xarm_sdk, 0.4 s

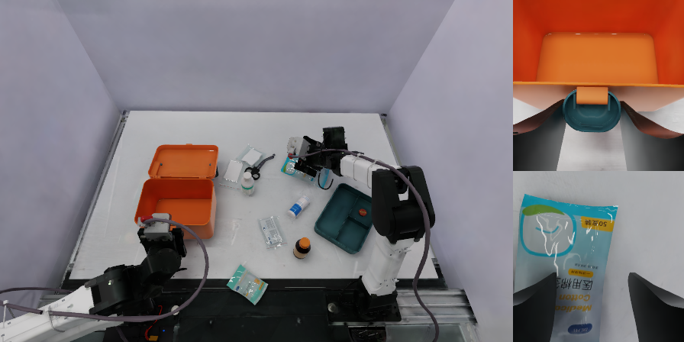R 486 -193 52, 57 50 -65, 82 -31 48, 63. L 185 233 107, 94 1 -33, 1 -100 0, 49. Camera -96 9 839, 56 -2 -83, -2 -100 2
right.set_servo_cartesian([486.4, -192.7, 52.1, 143.8, -35.9, 92.7])
right.set_gripper_position(626)
left.set_servo_cartesian([185.4, 233.2, 107.0, 179.6, -70.7, 0.7])
left.set_gripper_position(483)

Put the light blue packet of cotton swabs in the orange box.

right.set_servo_cartesian([480.9, -201.3, 24.1, 145.0, -32.2, 92.0])
right.set_gripper_position(634)
left.set_servo_cartesian([184.5, 232.3, 105.0, 181.1, -69.7, -1.5])
left.set_gripper_position(51)
